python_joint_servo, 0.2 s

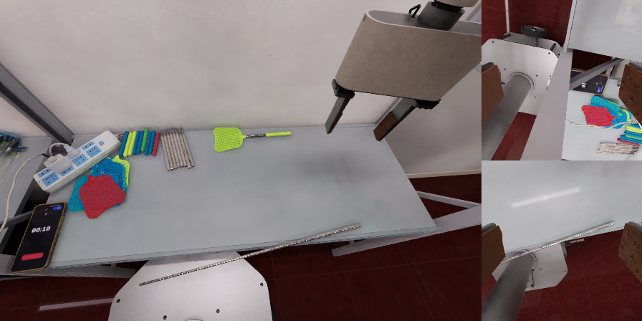R joints 18 35 -107 -72 -102 -114, 414 -385 287, -8 3 -100, -23 -97 -1, 84. L joints -20 2 -112 71 -108 51, 287 483 289, -8 -14 -99, 98 16 -11, 84. Camera 200 -140 551, 51 -9 -85, -10 -99 5
right.servo_j([0.307, 0.602, -1.861, -1.250, -1.789, -1.985])
right.gripper.move(0.084)
left.servo_j([-0.343, 0.039, -1.962, 1.248, -1.888, 0.887])
left.gripper.move(0.084)

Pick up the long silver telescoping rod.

right.servo_j([0.204, 0.533, -1.893, -1.305, -1.737, -1.823])
left.servo_j([-0.127, -0.084, -1.984, 1.231, -1.759, 0.854])
